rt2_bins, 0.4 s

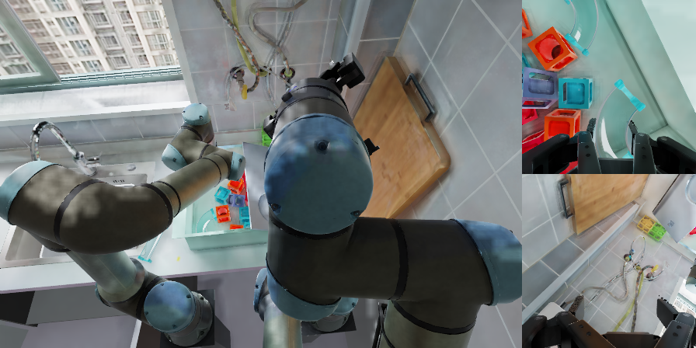R 200 -124 921, 84 -18 -51, -18 79 -58, 88. L 470 119 294, 0 0 -100, 51 86 0, 39. Camera -171 -22 1266, 54 -3 -84, -9 -100 -2

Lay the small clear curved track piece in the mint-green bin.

0 128 128 128 128 128 128 0 128 128 95 128 128 128 255
